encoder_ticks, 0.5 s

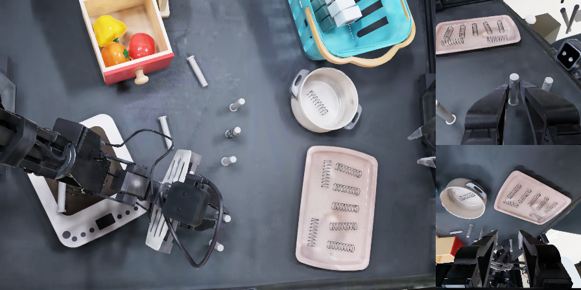R joints 15 -42 50 2 53 -2, -71 -239 175, -14 45 -88, -96 -29 0, 32. L joints -23 17 53 -5 -51 2, -170 50 66, -31 -88 -35, -94 34 -1, 10. Camera -120 202 715, 10 -22 -97, -3 -97 22
2217,1568,2620,2070,2646,2021,32,1784,2246,2654,1989,1467,2069,10

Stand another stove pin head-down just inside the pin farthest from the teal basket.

2217,1568,2620,2070,2646,2021,32,1778,2262,2651,1978,1441,2070,0
